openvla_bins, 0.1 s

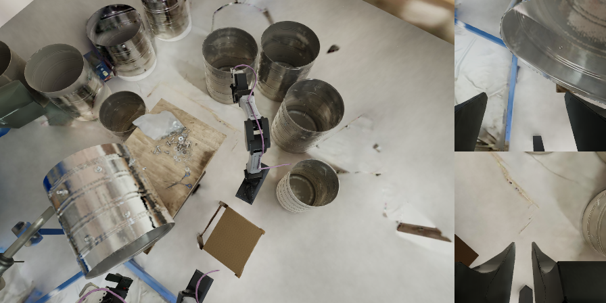R 56 -293 1381, -13 -32 94, 98 -20 7, 18. L -425 489 914, -72 -22 65, 49 -83 26, 87. Camera 1324, 0 -30 -95

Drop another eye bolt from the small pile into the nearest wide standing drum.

106 137 123 129 125 116 52 128 128 128 128 128 128 255
